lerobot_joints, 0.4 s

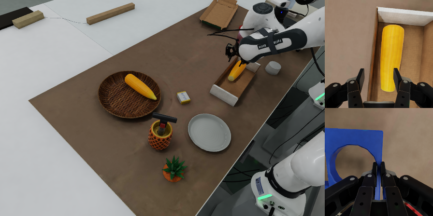R joints 26 -9 -27 -140 9 131 -117, 451 -342 96, -6 20 -98, 92 38 2, 9. L joints -21 4 -17 -131 -23 146 61, 459 32 93, 7 -31 -95, -98 -20 -1, 54. Camera 237 973 761, 33 -52 -79, -74 -66 13
{"right_j1.pos": 25.8, "right_j2.pos": -9.2, "right_j3.pos": -27.2, "right_j4.pos": -140.4, "right_j5.pos": 9.3, "right_j6.pos": 130.8, "right_j7.pos": -116.9, "right_grip.pos": 10, "left_j1.pos": -20.8, "left_j2.pos": 4.4, "left_j3.pos": -17.2, "left_j4.pos": -130.9, "left_j5.pos": -23.3, "left_j6.pos": 146.3, "left_j7.pos": 61.2, "left_grip.pos": 62}

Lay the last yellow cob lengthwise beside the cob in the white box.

{"right_j1.pos": 26.3, "right_j2.pos": -14.7, "right_j3.pos": -13.6, "right_j4.pos": -146.6, "right_j5.pos": 8.4, "right_j6.pos": 137.8, "right_j7.pos": -75.2, "right_grip.pos": 0, "left_j1.pos": -14.5, "left_j2.pos": 2.8, "left_j3.pos": -10.4, "left_j4.pos": -134.0, "left_j5.pos": -22.0, "left_j6.pos": 149.4, "left_j7.pos": 50.4, "left_grip.pos": 68}
